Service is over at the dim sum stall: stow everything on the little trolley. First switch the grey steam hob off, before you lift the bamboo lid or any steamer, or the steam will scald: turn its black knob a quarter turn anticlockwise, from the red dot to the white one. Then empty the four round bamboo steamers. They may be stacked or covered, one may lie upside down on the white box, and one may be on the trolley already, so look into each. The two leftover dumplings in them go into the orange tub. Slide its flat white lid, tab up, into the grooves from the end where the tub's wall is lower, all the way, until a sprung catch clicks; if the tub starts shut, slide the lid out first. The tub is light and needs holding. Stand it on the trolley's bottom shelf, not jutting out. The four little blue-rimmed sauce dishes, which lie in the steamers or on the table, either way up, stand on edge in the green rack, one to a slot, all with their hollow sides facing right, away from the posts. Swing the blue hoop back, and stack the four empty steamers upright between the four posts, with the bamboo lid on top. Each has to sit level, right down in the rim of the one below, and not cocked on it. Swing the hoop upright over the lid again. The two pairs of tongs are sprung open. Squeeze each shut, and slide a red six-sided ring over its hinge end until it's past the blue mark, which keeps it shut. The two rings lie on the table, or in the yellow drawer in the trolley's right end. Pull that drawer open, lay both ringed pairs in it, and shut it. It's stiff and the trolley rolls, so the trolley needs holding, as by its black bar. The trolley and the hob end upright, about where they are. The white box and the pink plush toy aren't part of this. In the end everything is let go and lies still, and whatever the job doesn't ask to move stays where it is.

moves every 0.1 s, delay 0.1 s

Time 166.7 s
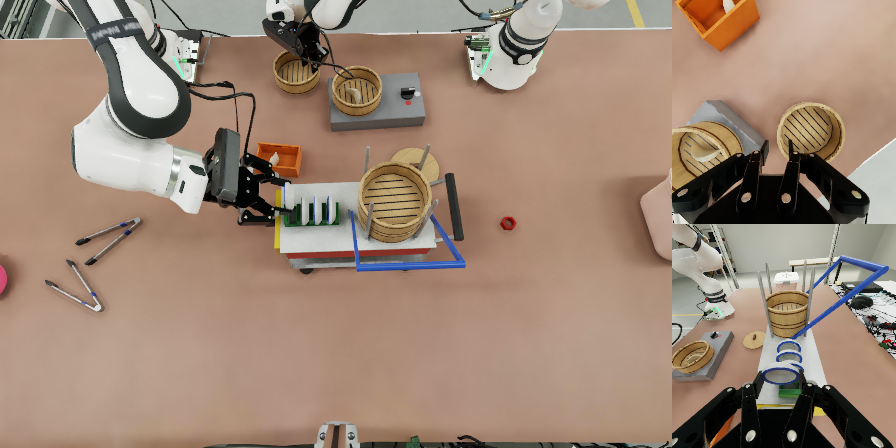C570 R468671329579561505504503400060e378572423 L473711450500600500427500569035e572580436

R509503485498501496490
R508503485498501496490
R507504487498501496490
R505504490499501497490
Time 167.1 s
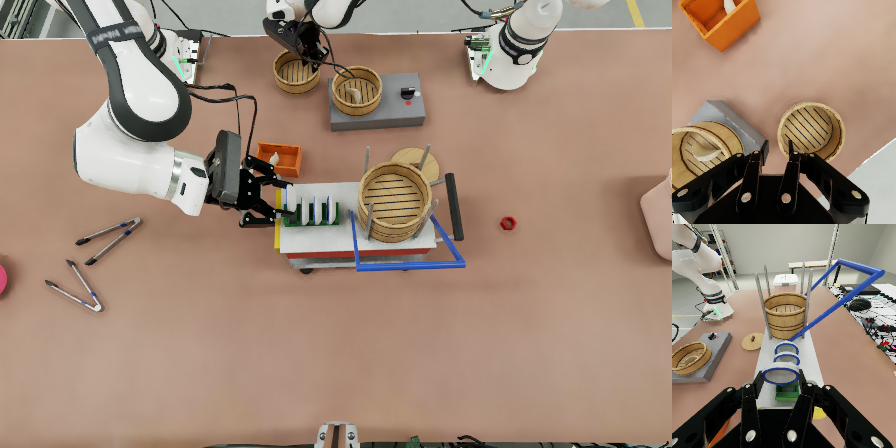C570 R470671327580559504504501400060e378573422 L473711450500600500427500569035e573580436

R502502494
R500499497
R499497499
R499496502
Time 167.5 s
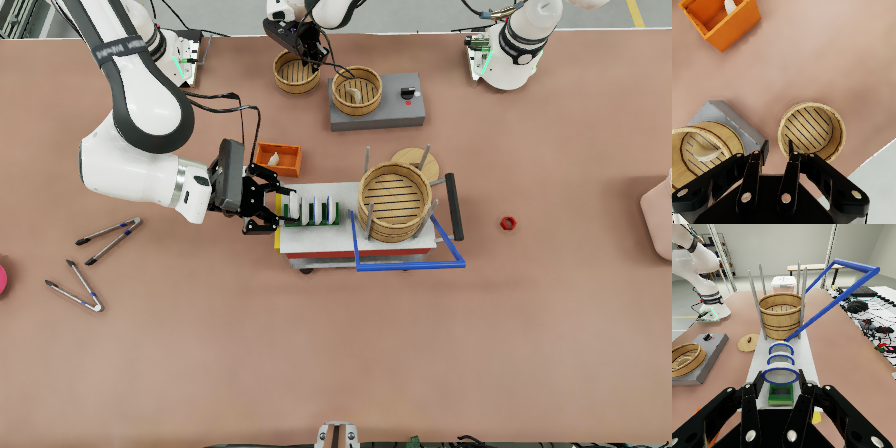C570 R471672325581558503503501400060e380575420 L473711450500600500427500569035e573580436

R499497503
R499498504
R499498504
R498498503
R498498503
R498498503
R498498503
R498498503
R498499503
R498500503
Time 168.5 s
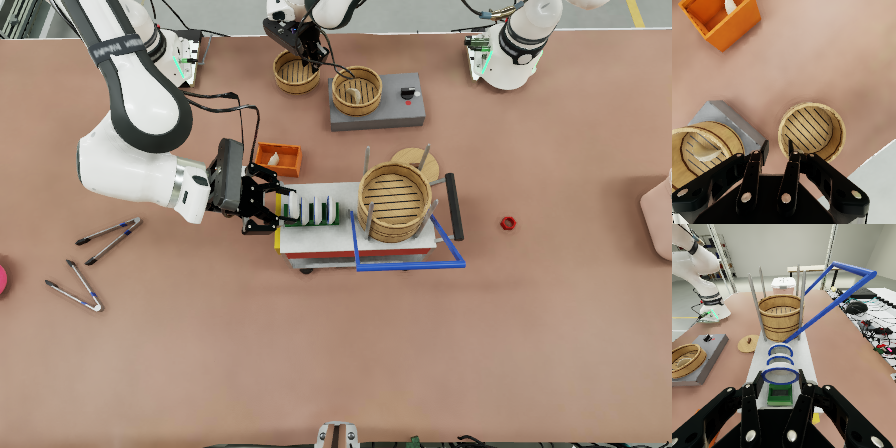C570 R471671324582557503503500400060e379575420 L473711450500600500427500568035e573580436

R498501503
R499501502
hold
hold
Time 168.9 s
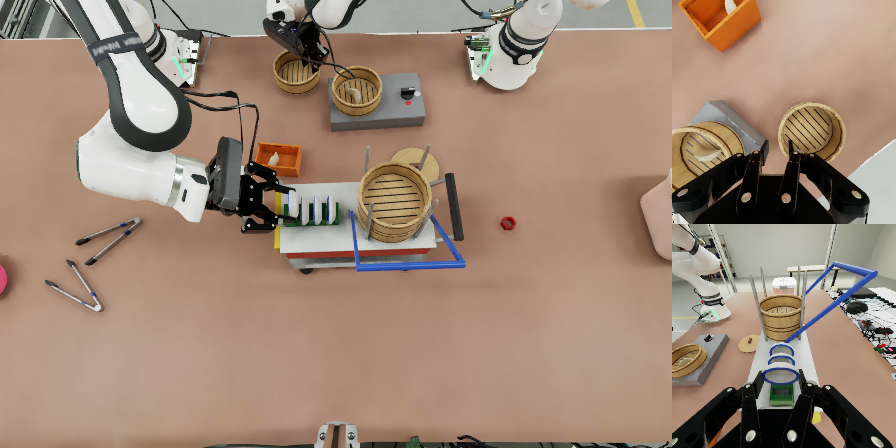C570 R471671325582557503503501400060e379574420 L473711450500600500427500568035e572580436

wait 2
R498504501499500501490 L500507500
R497507503499500502490 L501514499
R497510503 L501522499
R497511502 L499529498
R498512500 L497533497
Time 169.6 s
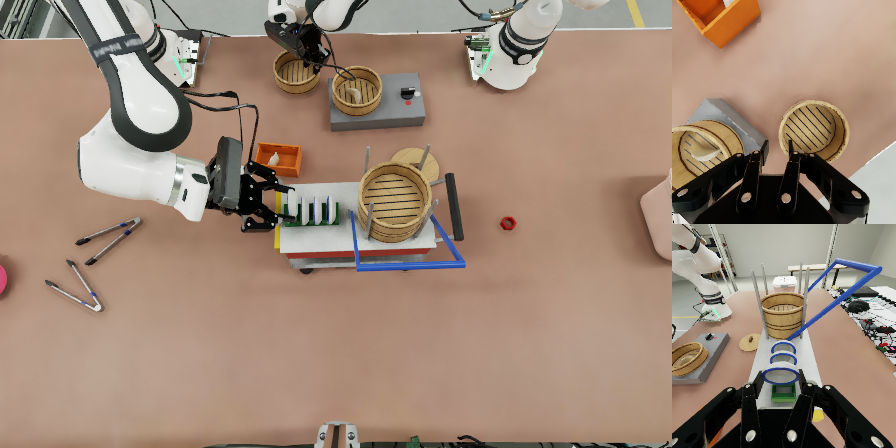C570 R470673326581558503504501400060e379574420 L474714450501600500427501569036e572581436

R499511498 L496533498
R500509497 L495527499
R500510496 L495522500
R499511495 L494518499
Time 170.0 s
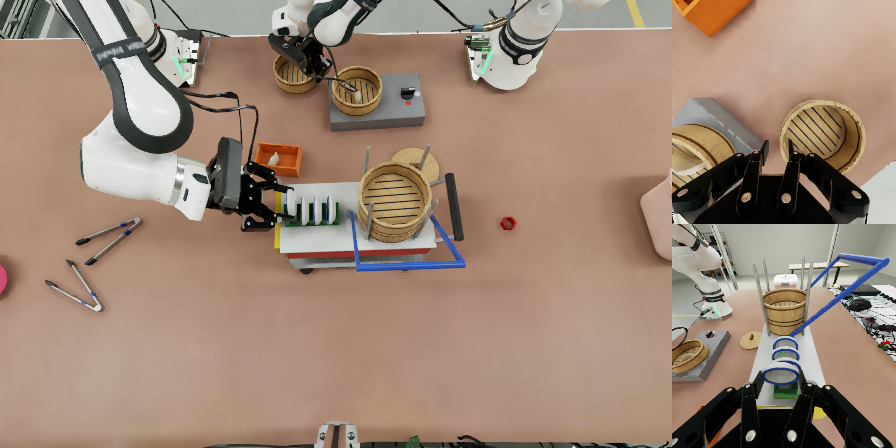C570 R469675327581558504504501400060e379574420 L475722450502600501427500568036e569584434

R499512495 L493515499
R499513494 L493511498
R499514493 L493508498
R499514493 L492505498
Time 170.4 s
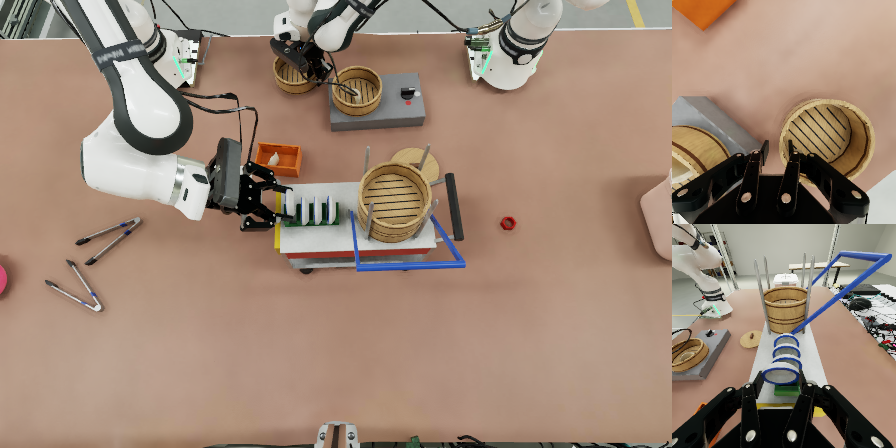C570 R468676328581558504504501400060e379574420 L476725450502600501427500568036e567586433

R500515492 L492504498
R501517492 L492504498
R501516492 L493504498
R501514492 L495503499
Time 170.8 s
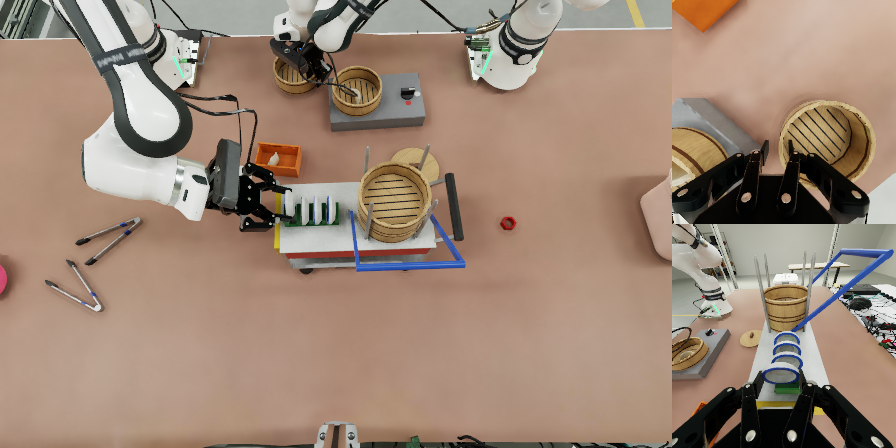C570 R468678328581558503504500400060e379574420 L475726450501600500427500569036e567586434

R501512491 L496502500
R502510491 L498501500
R502509492
R502506493
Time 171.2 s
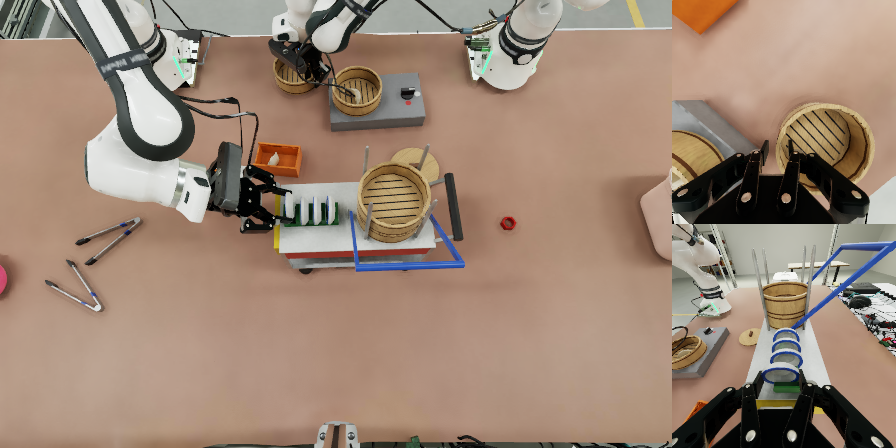C570 R468680328581559503503500400060e380575419 L474726450500600500427500569036e566587434

R502504494
R503503496
R502502498
R502501500
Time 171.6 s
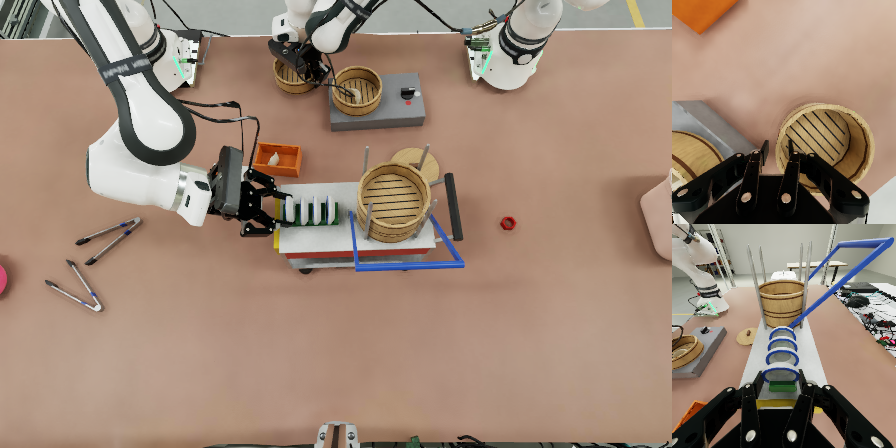C570 R468681326581559502503500400060e380576418 L474726449500600500427500569036e566587434

hold
hold
hold
hold
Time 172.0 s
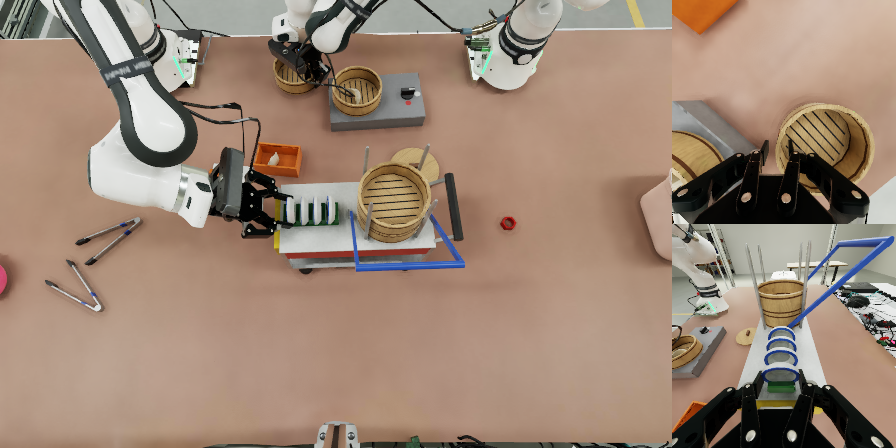C570 R468681326581559502503500400060e380576418 L474726449500600500427500569036e566587434

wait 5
R500500502501500500514 L501499500500501500464
R500500502501500500514 L501499500500501500464
R500500502501500500514 L501499500500501500465
R500500501501500500510 L501499500501500500482
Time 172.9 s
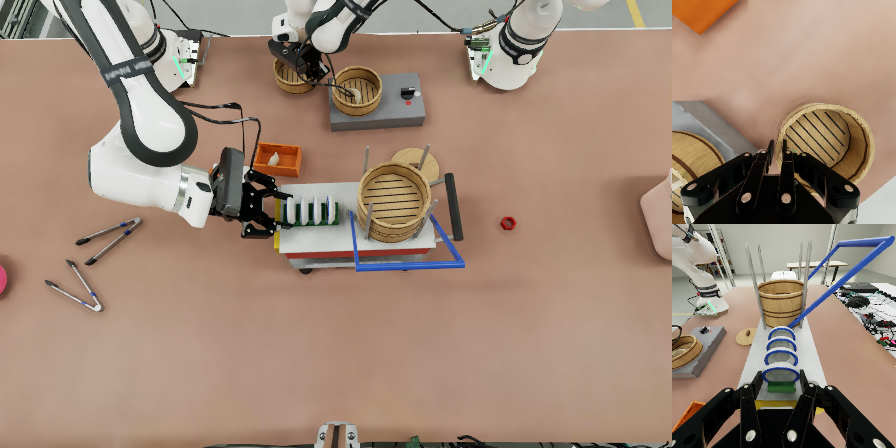C570 R468681326581559502503500400069e380576418 L474726449500600500427500569013e566587434

L501499500501500500492
R497498499 L501499500501500500492
R497498499 L501499500501500500492
R497498499
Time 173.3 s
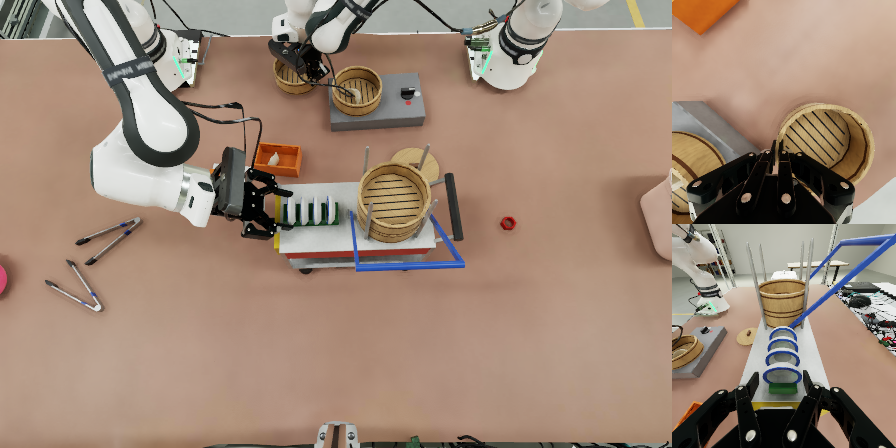C570 R469682326581559503503500400074e381576418 L474726449500600500427500568007e566587434

R498498499
R498498500
R499498500
R500498501
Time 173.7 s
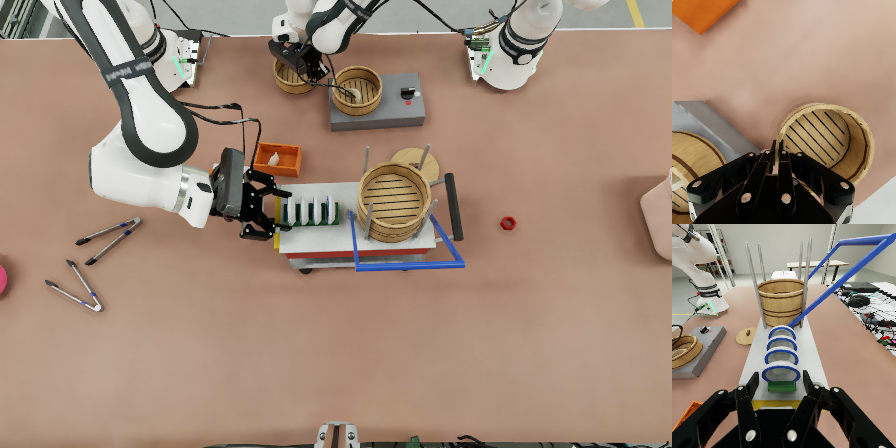C570 R468682326581559502503500400074e381576418 L474726449500600500427500568007e566587433

R500498501
L500490501
L500481501
L503467496500498500492
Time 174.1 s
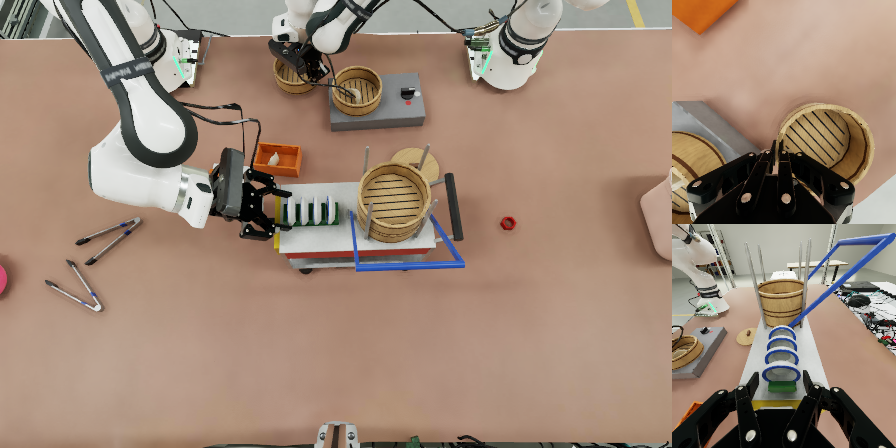C570 R468682326581559503503501400074e381576418 L474726450500600501427499569007e566587433

L506456490499495499492
L510453486499494499492
L515452480498491500492
L519454476499488500492
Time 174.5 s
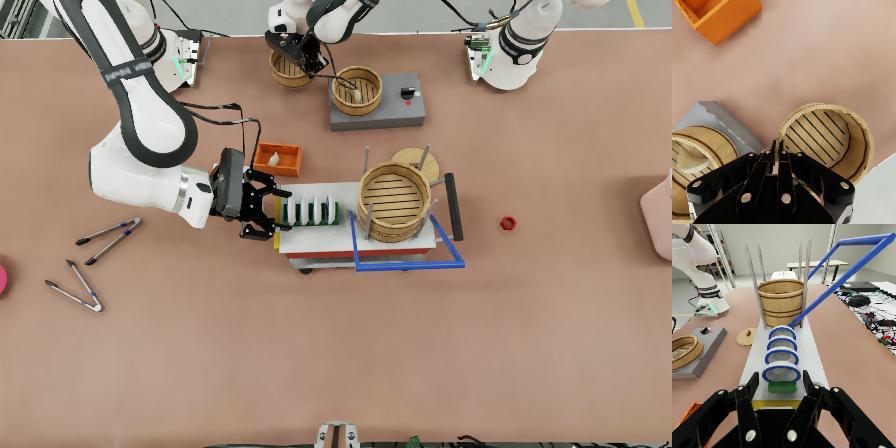C570 R468681326581559503503501400074e380576418 L473716447499600501425498566007e571582434

L522457474499486500492
L519468480499489499492
L518468480499488500492
L517466481500487500492
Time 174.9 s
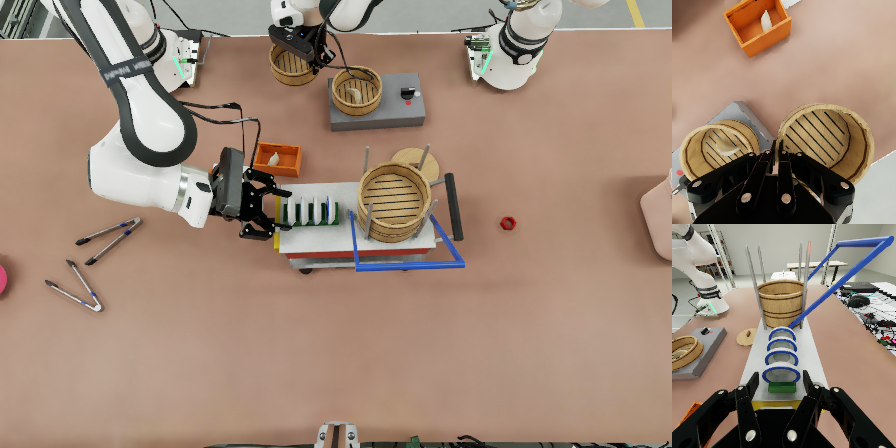C570 R468681326581558502503501400074e380576418 L477704440498600501418498557007e580575437

L518462479500485500492
L515468482499488500492
L515466481499487500492
L516464481499486501492
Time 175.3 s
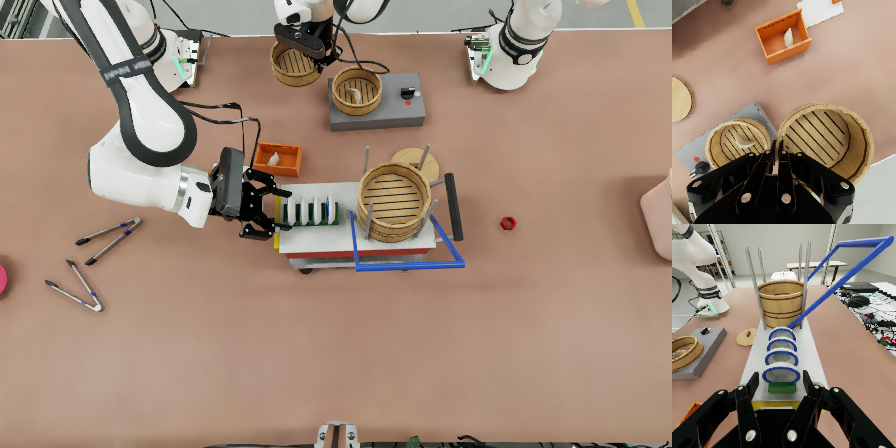C570 R468681326581558503503501400074e380576418 L481696433497600501412497547007e587571440

L517460479500484501492
L514467483499487501492
L515465481499486501492
L515464481499485501492
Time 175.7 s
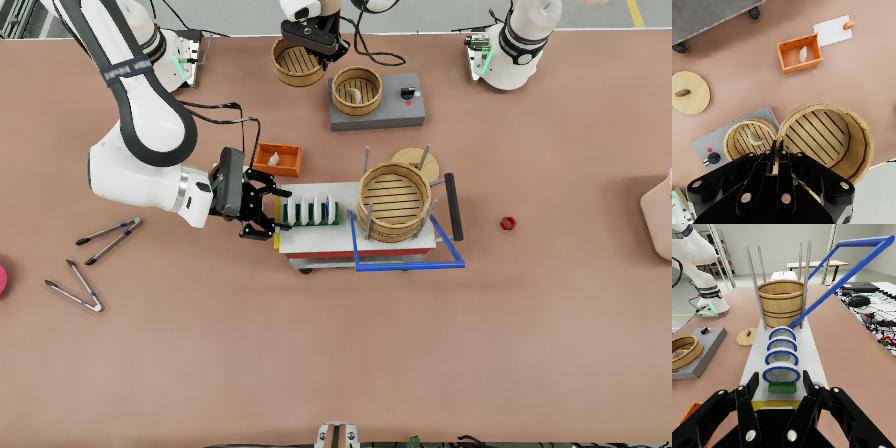C570 R468681326581559503503501400074e380576418 L484687427496600500407496536007e593567444

L516460478500483501492
L513467481499486501492
L513465479499485501492
L513464478500483501492
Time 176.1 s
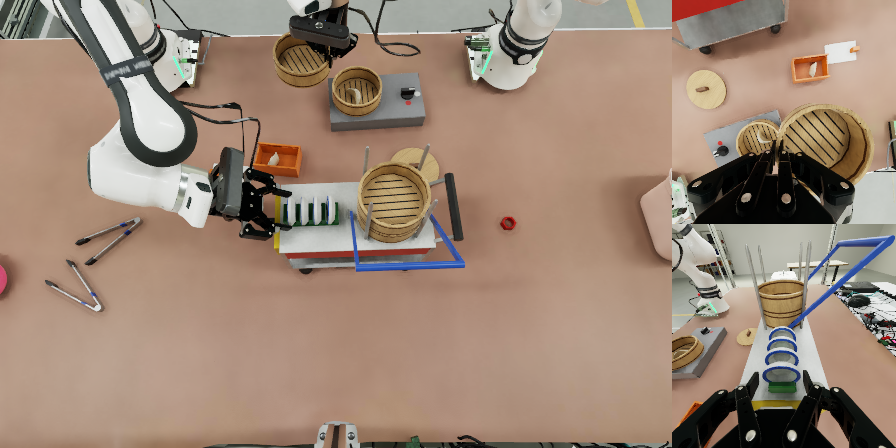C570 R468681326581559503503501400074e380576418 L488678421495600499403495524007e599565448

L514460476500481502492
L510467481500485502492
L510464479500485502492
L510463478500483502492
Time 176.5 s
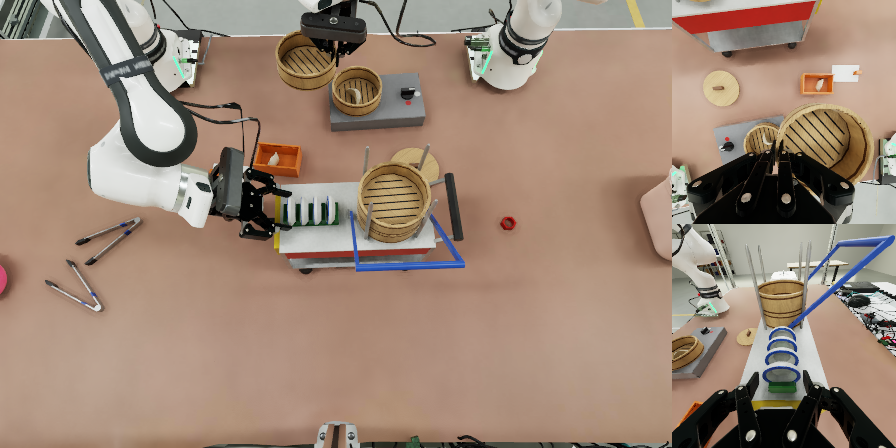C570 R468681326581559503503501400074e380576418 L492670414494600498401494510007e603563452

L510460476500482503492
L510457472500480503492
L511455470500479504492
L509458472500480504492
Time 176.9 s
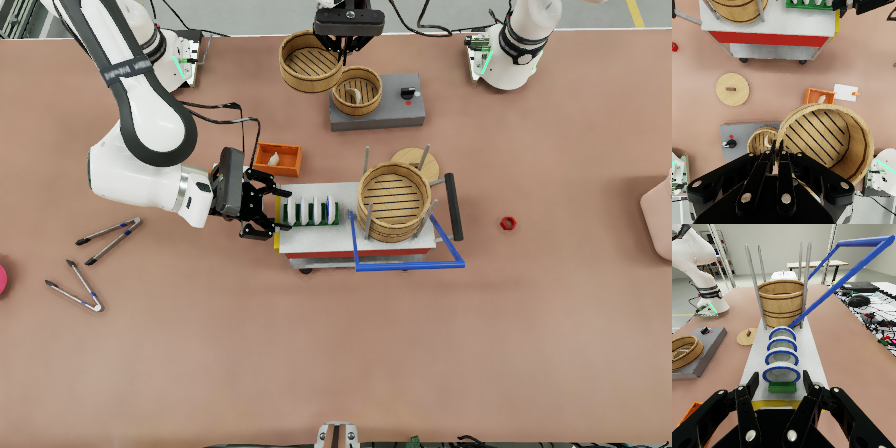C570 R468681326581559503503501400074e380576418 L496661406492600495400492495007e607562455

R496494500 L509458472500480504492
R492488500 L510458472500479504492
R491485500 L508462475500481504492
R484473503501501501500 L511458472500479505492
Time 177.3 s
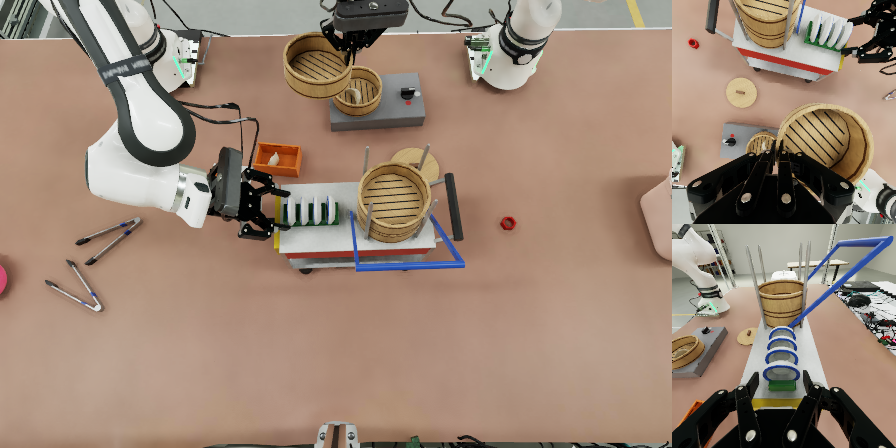C570 R467680326581559503503501400074e380576418 L500651397490599492403488476007e610562458

R478463507502502503500 L513455468500476506492
R477458518506503507500 L516451465500474507492
R479456529509505510500 L518448463499472508492
R488468538509505513500 L518450465499473508492
